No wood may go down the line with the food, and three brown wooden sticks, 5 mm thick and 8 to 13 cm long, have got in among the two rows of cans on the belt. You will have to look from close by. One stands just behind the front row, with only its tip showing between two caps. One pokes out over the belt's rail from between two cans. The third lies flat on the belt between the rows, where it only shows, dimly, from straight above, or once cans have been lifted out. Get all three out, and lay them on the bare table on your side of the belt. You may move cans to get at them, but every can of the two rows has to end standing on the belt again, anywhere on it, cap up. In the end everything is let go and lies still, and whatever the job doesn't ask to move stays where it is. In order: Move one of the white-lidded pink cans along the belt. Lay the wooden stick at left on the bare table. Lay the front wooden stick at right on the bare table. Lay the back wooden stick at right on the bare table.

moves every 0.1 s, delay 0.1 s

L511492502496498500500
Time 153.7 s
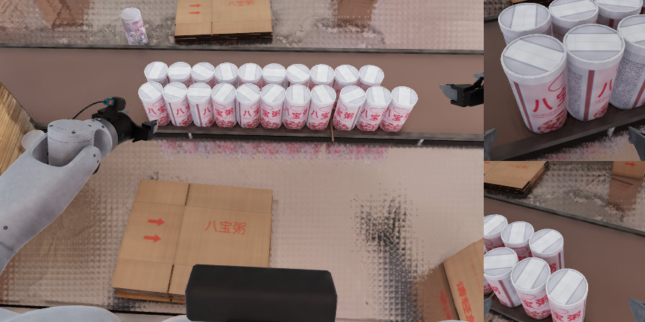C559 R603645386472557577594502534082e616613258 L429682392524561576595503468083e387633272

L521484503492496501500
L536470508491496500500
L541466509490495500500
L545463514490495500500
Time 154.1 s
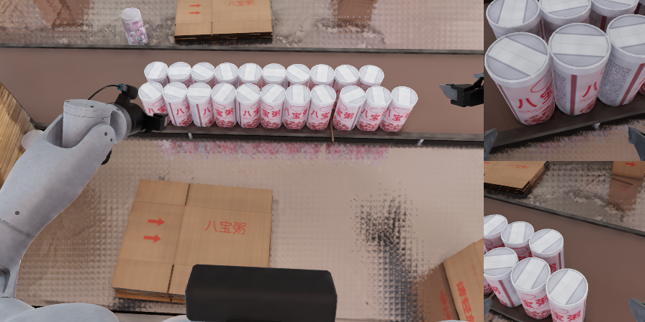C559 R603645386472557577594502534082e616613258 L437677392516572567597501475083e393635280

L544464516490495500500e522476554
L537465523490495502500
L532466528491495503500
L528470529493496502500
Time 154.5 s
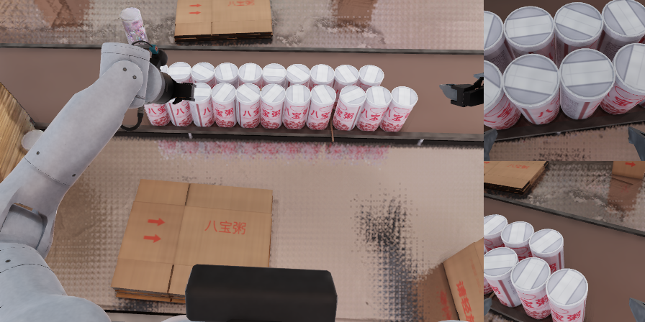C559 R603645386472557577594502534082e616613258 L453665398510583555599499484083e404629300

L523475528494497501500
L516481525495497501500
L514482524496497502500
L513484523496497501500
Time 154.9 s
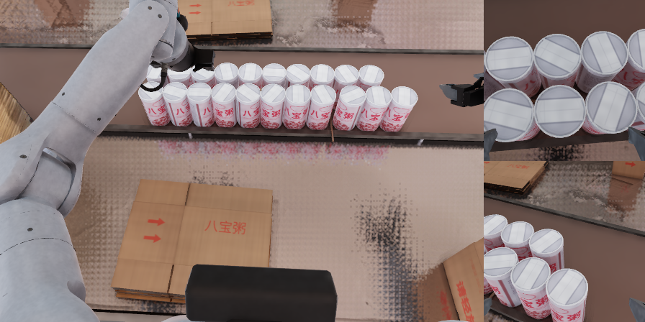C559 R603645386472557577594502534082e616613258 L463656408506588547599499489083e417615314

L511485521496498501500e529457516
L506488517497498502500e527459511
L500491511499498503500
L500493508
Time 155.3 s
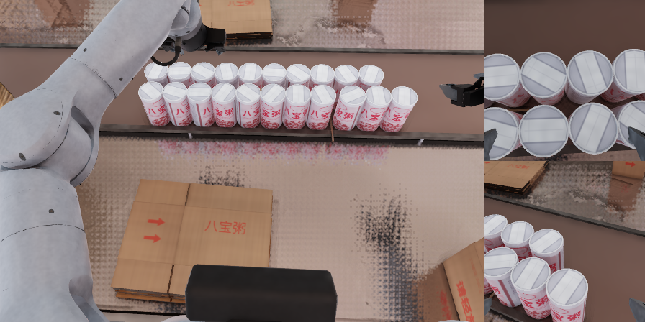C559 R603645386472557577594502534082e616613258 L468652415505590542600499492083e428601319

L504495508499499501500
L504494508498499501500e523474503
L501493508e523475502
L496493508500499503500
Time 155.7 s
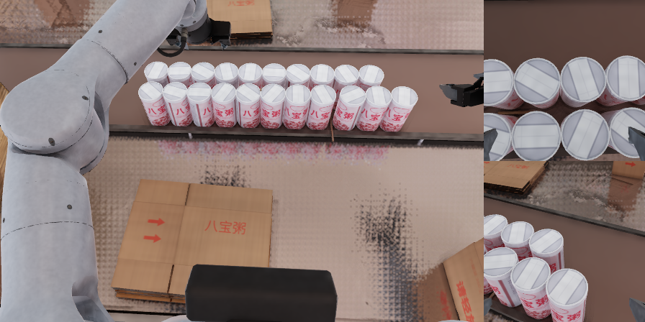C559 R603645386472557577594502534082e616613258 L470651418505591540600498492083e436593321

L499495507
L499494507499499502500
L499495506
L493495505500499504500
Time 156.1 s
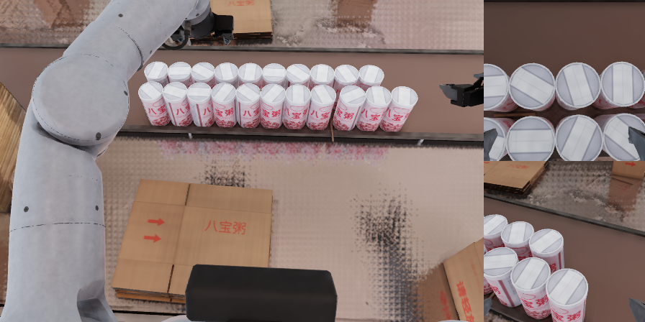C559 R603645386472557577594502534082e616613258 L472649420506592539600497493083e444587321

L494497503500500503500
L497498502
L498498501e497502500
L499498500e494503501
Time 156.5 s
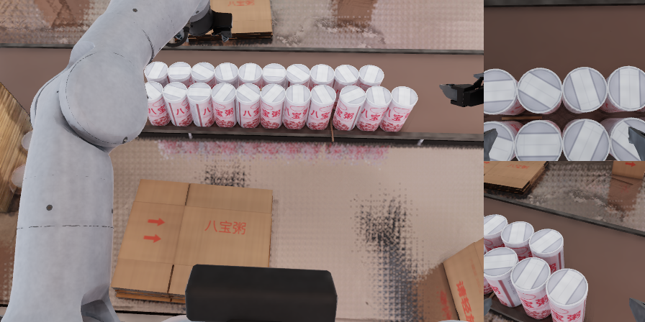C559 R603645386472557577594502534082e616613258 L471649421503592540600500494083e449585320

L499499500e493503501
L504502499
hold
L497497502
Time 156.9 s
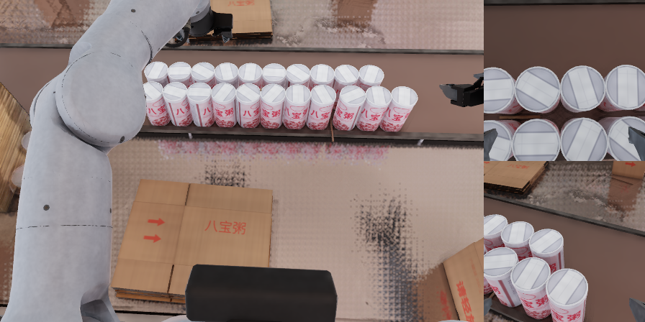C559 R603645386472557577594502534082e616613258 L471649420504592539600499493083e448585320

L498498501e494503500
Le494504501
L505502499
hold
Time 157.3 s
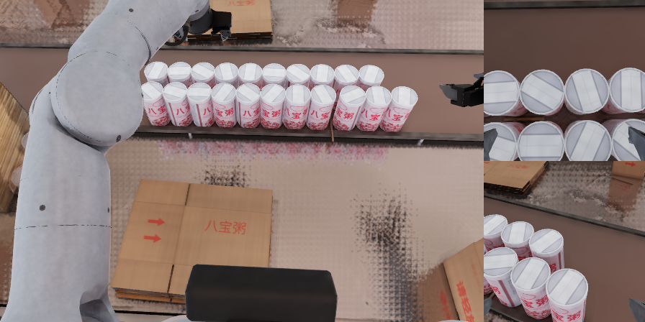C559 R603645386472557577594502534082e616613258 L471648420503592540600499494083e448585320

L496498502
L498498501e494503501
Le494504501
Le493504501
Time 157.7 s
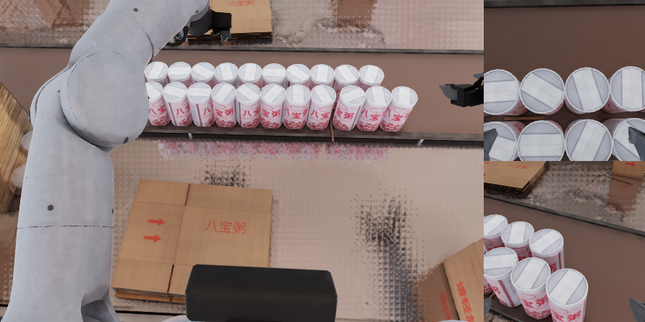C559 R603645386472557577594502534082e616613258 L470648421502592540600500494083e449584320

Le493504501
Le493504501
Le493504501
Le493504501
L498509499501507499493
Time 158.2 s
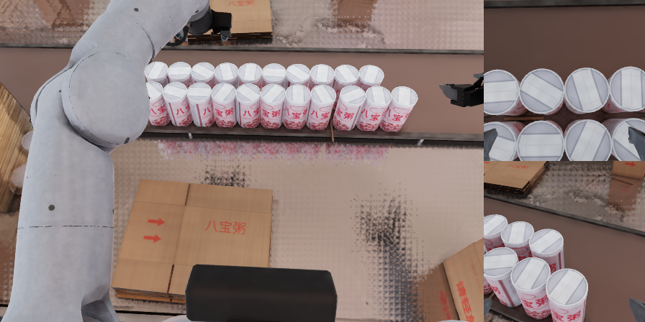C559 R603645386472557577594502534082e616613258 L470648421503592540600500494083e449584320

L497517498503514498493
L491523495503516499500
L492523494502516499500
L493523494502516499500
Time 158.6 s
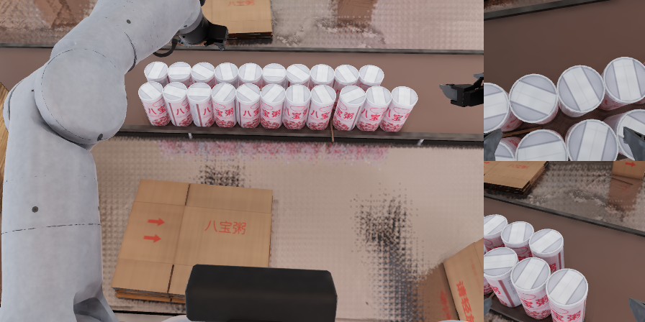C559 R603645386472557577594502534082e616613258 L470654420513589543596499473076e442583319

L493523495502515498500
L492525494502515498500
L492525495503516499500
L492526494502516499500
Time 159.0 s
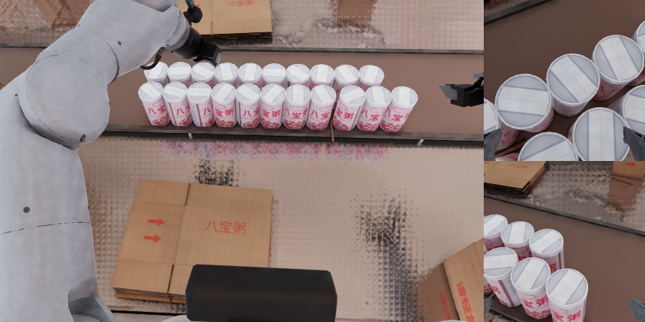C559 R603645386472557577594502534082e616613258 L468662419526587542587498451076e437585319

L492525495502515499500
L491523497502514499500
L493520497502512499500
L493517498502509500500
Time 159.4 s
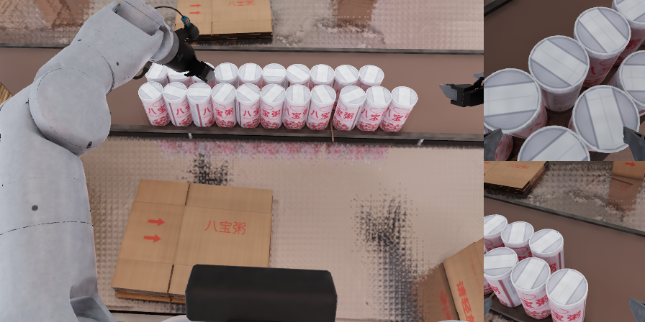C559 R603645386472557577594502534082e616613258 L466671418538584538573498432076e435591320

L495510498500505500500
L496508499500504500500
L498508499501505500500
L497510498501505500500
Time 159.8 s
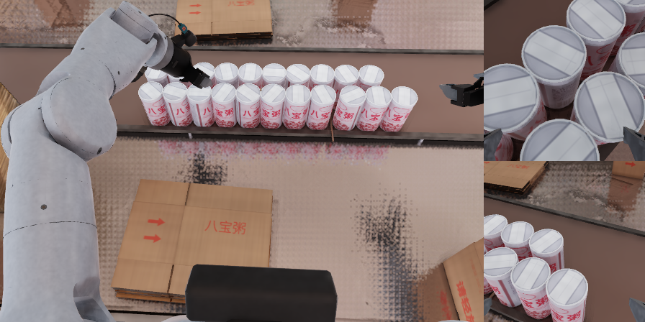C559 R603645386472557577594502534082e616613258 L465674417542584536567499426076e435596321

L497510498501505500500
L497510498501505500500
L498509498501505500500
L498506499
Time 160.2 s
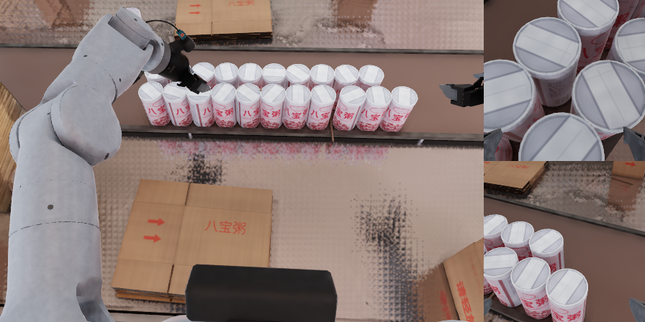C559 R603645386472557577594502534082e616613258 L464677417545583534561500421076e435600321

L499504499
L500502499
L500502499
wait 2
L499509500
L499516500
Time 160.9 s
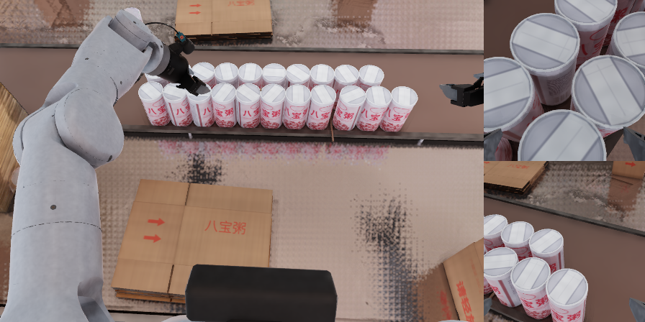C559 R603645386472557577594502534082e616613258 L464679417545582534560501420076e436602321

L500519499
L501516500
L501513500
L501513500
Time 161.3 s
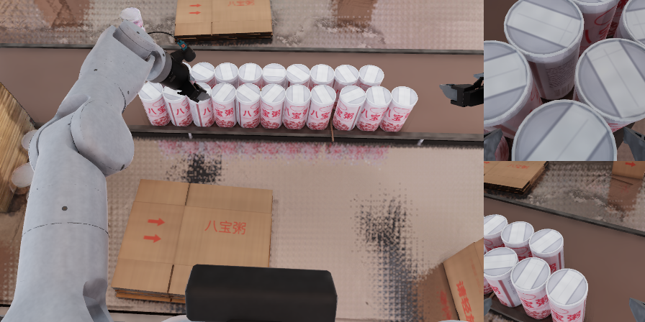C559 R603645386472557577594502534082e616613258 L464685417545583534560501420076e438608322

L501507500e505516499
L501503500
L501499501500500498460e502505500
L499500500500500499460
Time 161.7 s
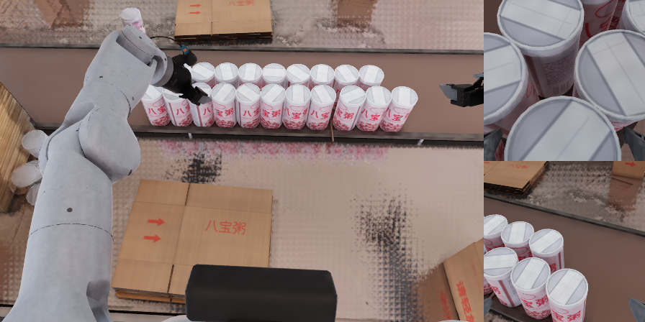C559 R603645386472557577594502534082e616613258 L464687417546582534559500420069e439612321

L499502500500500501460
L499502499499500501460
L499502499499500500460
L500502499e498497500
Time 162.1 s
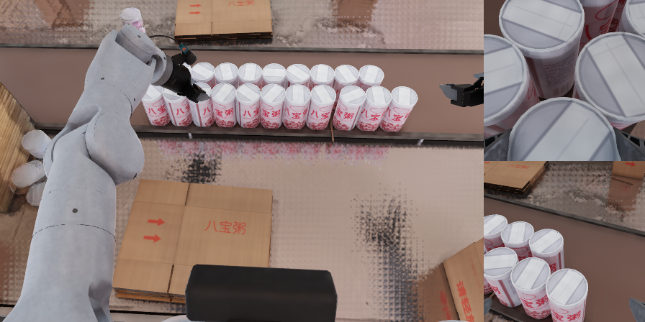C559 R603645386472557577594502534082e616613258 L464687417546582533559500419062e440613321

L500494499e493483501
L500487499e490474501
L500480500
L502475503e491476500
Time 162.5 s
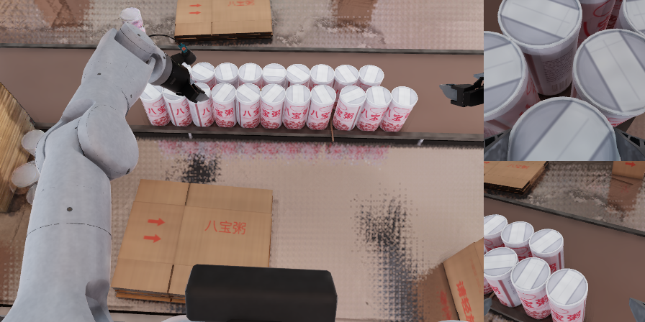C559 R603645386472557577594502534082e616613258 L464686416545583533559500419062e438609321

L501482503e494484500
L501489503e497491500
L501494502
L500494503
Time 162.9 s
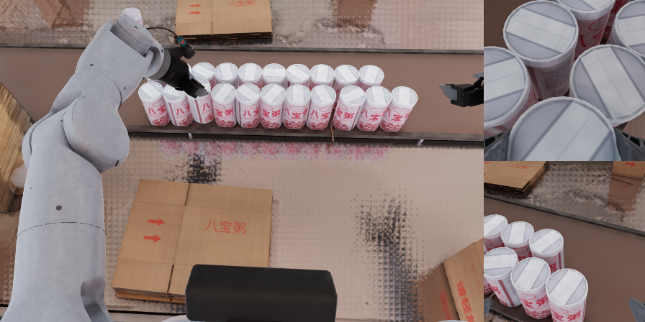C559 R603645386472557577594502534082e616613258 L464682416545583532559499419062e437605321

L501494504
L501494504
L502497501e498497500
L501498500e498496500
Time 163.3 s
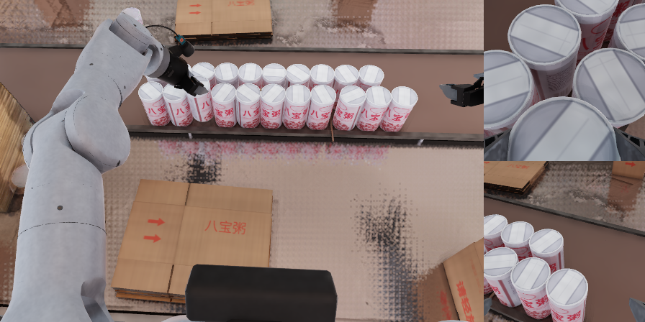C559 R603645386472557577594502534082e616613258 L464681417545583533559500419062e437605322

L500498501
L499498501
hold
hold
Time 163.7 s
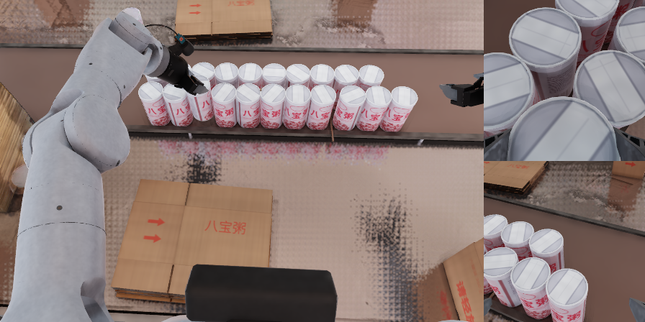C559 R603645386472557577594502534082e616613258 L464680417546583533559499419062e436604321

hold
hold
L499499488500498500490
L499499485
L502495474499498499490
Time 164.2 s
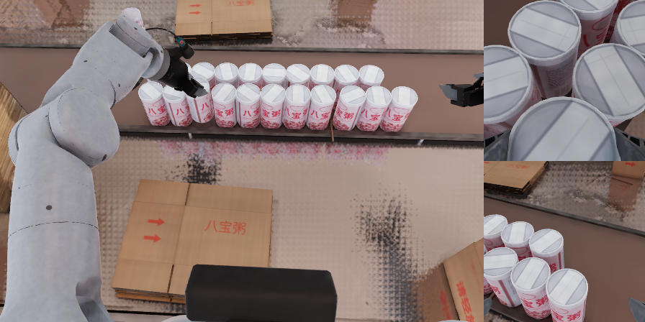C559 R603645386472557577594502534082e616613258 L463681415544583534561500420062e433599321

L501497483
L499497475499498499490
L495498469500495500490
L495498462499495499490
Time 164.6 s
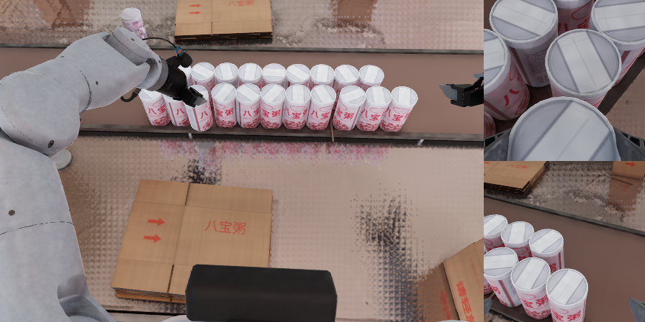C559 R603645386472557577594502534082e616613258 L462680406543583537564501423062e425587316

L484497474500492499490
L470498485500489499490e470494481
L466500490499489500490e472499482
L468500495499489499490
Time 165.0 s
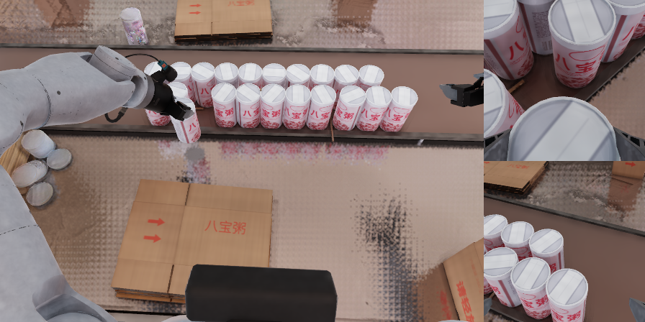C559 R603645386472557577594502534082e616613258 L453679397538583542573501432062e414580309

L468498500500489499490
L463499501500488500490
L462501500500488500490
L463501501500489500490
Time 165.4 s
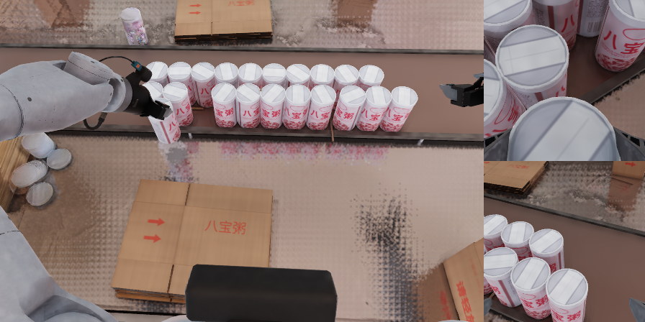C559 R603645386472557577594502534082e616613258 L439679397531583547584500445062e407581304

L463501501500489500490
L462500503500488500490e486508490
L462500503500488500490e486509490
L464500504500489499490
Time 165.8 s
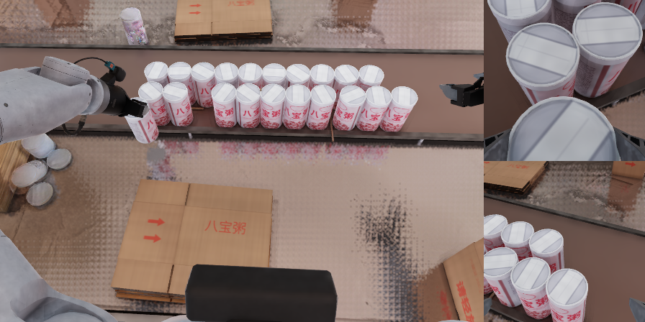C559 R603645386472557577594502534082e616613258 L424679399522583552591501460062e402583301

L468502512500490499490
L471502521500490500490
L475503523500491500490
L484503528500494500490
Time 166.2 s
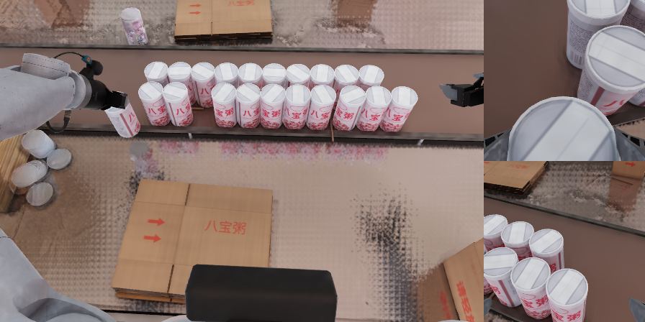C559 R603645386472557577594502534082e616613258 L411679405515582554597500474062e402587303

L490504531500496501490
L495503530
L496504521500498500490
L496508515
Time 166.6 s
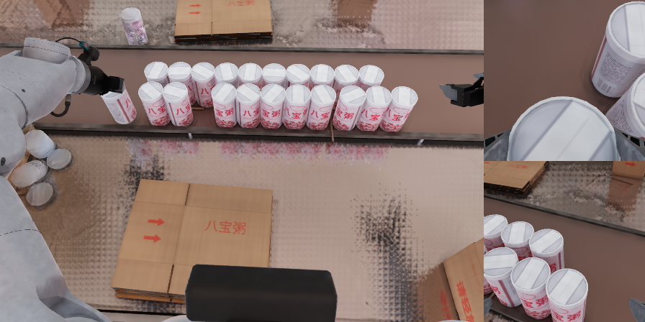C559 R603645386472557577594502534082e616613258 L407680416512582555598500479062e410594310

L499511512
L499511510500499501490
L499509508
L500506504
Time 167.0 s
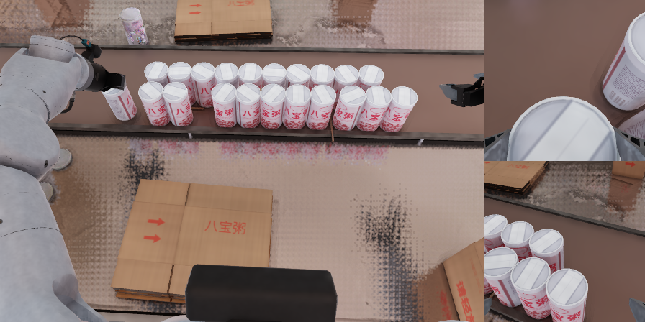C559 R603645386472557577594502534082e616613258 L406683421511582556598500481062e415602314

L501507501
L501507500
L501508501
L501508501
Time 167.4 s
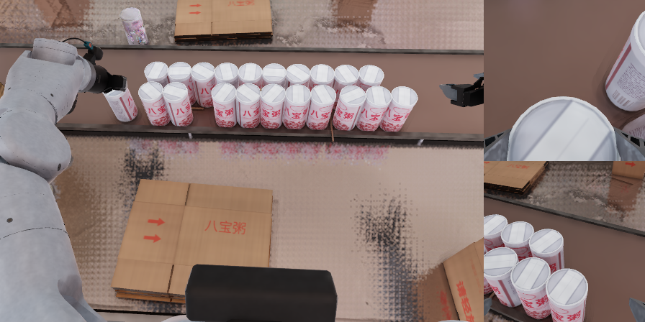C559 R603645386472557577594502534082e616613258 L406685422510582556598500481062e417605315

L501507500
L501504500
L501503499
L501503499499500500521
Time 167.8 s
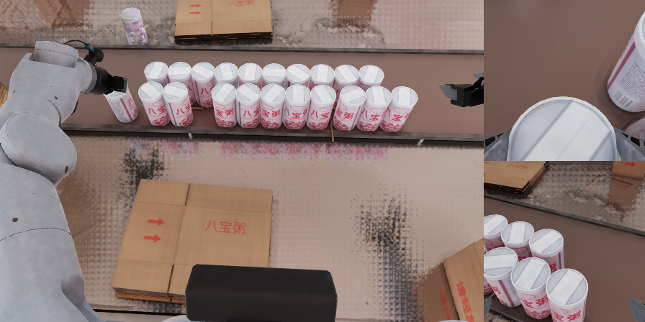C559 R603645386472557577594502534082e616613258 L406687422510582556598500481062e418607316

L501503499499500500521
L502503499499500500517
L502504498
L501503498
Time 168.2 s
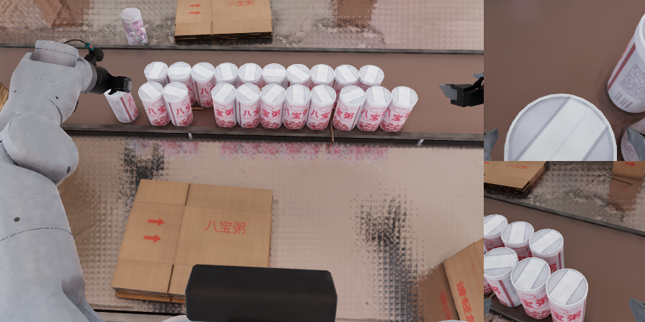C559 R603645386472557577594502534082e616613258 L406687422510582556598500482081e418608316

L500502499
hold
hold
hold
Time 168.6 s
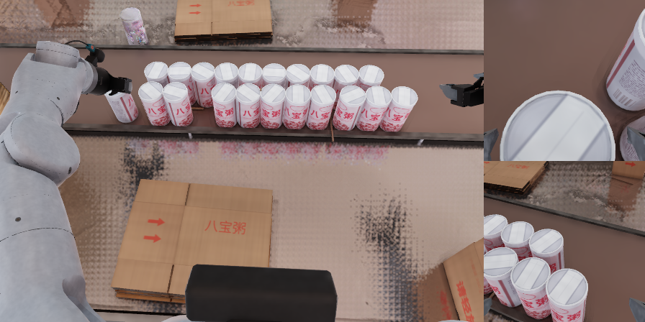C559 R603645386472557577594502534082e616613258 L406687422510583555598500481081e419608316

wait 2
L500487499
L500474499
L507471497502504504460
L514478492503509509460
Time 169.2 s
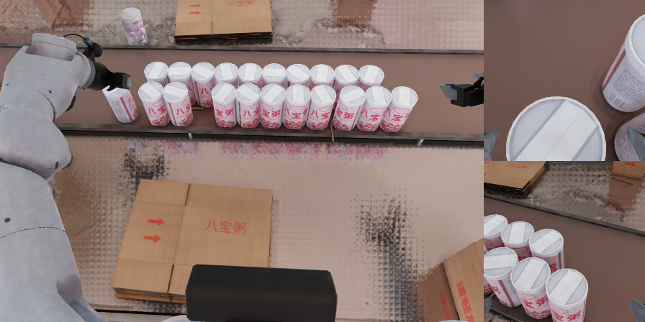C559 R603645386472557577594502534082e616613258 L407682422509583555598502481074e416602315

L523488486503512511460
L523494485504512512460
L525499483503513512465
L524499484503513512482
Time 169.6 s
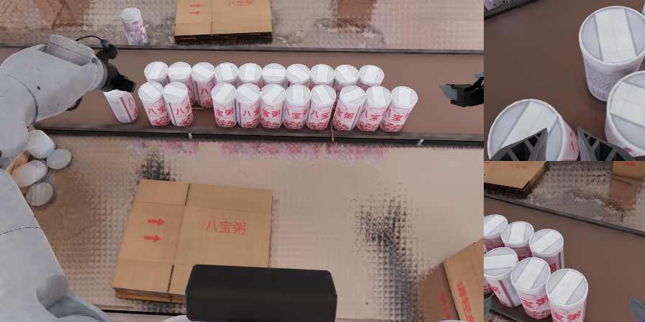C559 R603645386472557577594502534082e616613258 L414678416504581559592520466010e412588310

L524498485503513512500
L523499485503512512500e496487492
L524499486503512513500e497490494
L526500486503513512500
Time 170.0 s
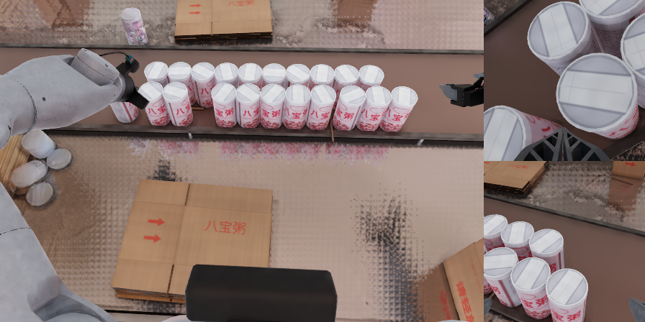C559 R603645386472557577594502534082e616613258 L423678410500578563578539452000e411581308

L527501488503513512500
L525503488503513512500
L525504490503513513500
L524505491503513513500
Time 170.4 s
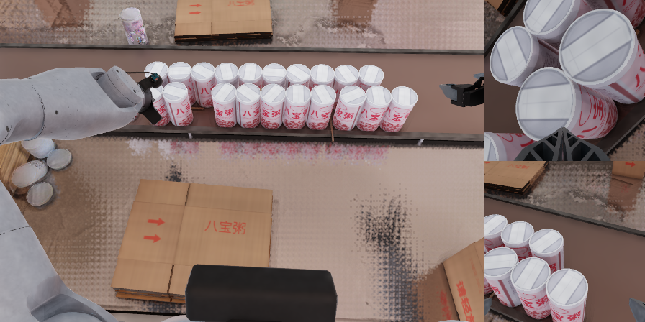C559 R603645386472557577594502534082e616613258 L432679405498574567560555441000e413578308

L525507492503513513500
L524509494503513513500
L524512495503513513500
L524514495503513513500e515507511
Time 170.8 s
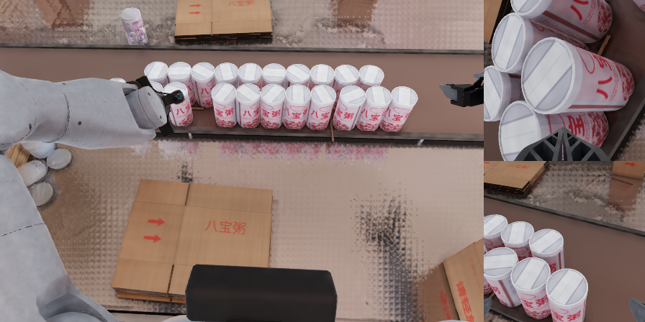C559 R603645386472557577594502534082e616613258 L442681403497569572536568436000e420577311

L524516496502513513500e516510511
L526516498502512512500
L526515500503513513500
L524515501504513513500
